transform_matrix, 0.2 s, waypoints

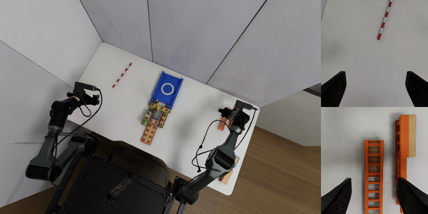R 509 -395 71, 25 0 -97, 0 -100 0, 57. L 248 364 236, 52 9 -85, 15 -99 0, 76. Camera 153 -96 1151, 20 10 -97, 42 -91 0
right matrix: 0.967 0.001 0.254 0.509 0.001 -1.000 0.002 -0.395 0.254 -0.002 -0.967 0.071; gripper: 0.057
left matrix: 0.838 0.153 0.524 0.248 0.127 -0.988 0.085 0.364 0.530 -0.005 -0.848 0.236; gripper: 0.076

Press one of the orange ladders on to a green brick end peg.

right matrix: 0.965 0.005 0.261 0.512 0.005 -1.000 0.003 -0.395 0.261 -0.002 -0.965 0.060; gripper: 0.058
left matrix: 0.839 0.152 0.523 0.248 0.126 -0.988 0.085 0.364 0.530 -0.006 -0.848 0.236; gripper: 0.077
